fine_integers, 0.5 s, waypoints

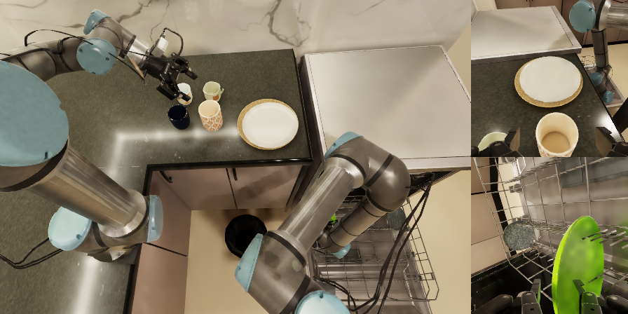R 400 -438 396, 55 -64 -53, -2 63 -78, 40. L 502 205 1045, 11 -69 -72, -99 -16 0, 87. Camera 33 -155 1662, 40 21 -89, 33 -94 -7
39985,-43756,39588,-3650,23482,-11173,4036,50175,20477,104482,19277,-16405,7847,8748

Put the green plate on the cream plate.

40698,-44732,38698,-3664,23514,-11169,3970,50175,20484,104478,19269,-16396,7856,8757
